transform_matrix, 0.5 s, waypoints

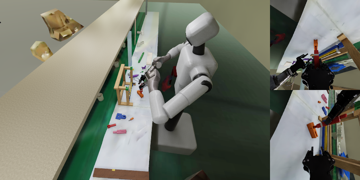R 381 -122 58, 53 58 -61, 68 13 72, 32. L 361 -11 119, 32 -38 -87, 76 65 0, 22. Camera 303 798 906, 10 -70 -71, -99 -15 0
right matrix: -0.496 0.685 0.534 0.381 0.802 0.126 0.583 -0.122 0.332 0.718 -0.612 0.058; gripper: 0.032
left matrix: -0.562 0.761 0.323 0.361 0.659 0.648 -0.382 -0.011 -0.500 -0.002 -0.866 0.119; gripper: 0.022

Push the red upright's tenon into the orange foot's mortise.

right matrix: -0.495 0.685 0.535 0.381 0.803 0.126 0.582 -0.122 0.332 0.717 -0.613 0.059; gripper: 0.033
left matrix: -0.563 0.762 0.321 0.361 0.661 0.648 -0.380 -0.010 -0.497 -0.002 -0.868 0.115; gripper: 0.000
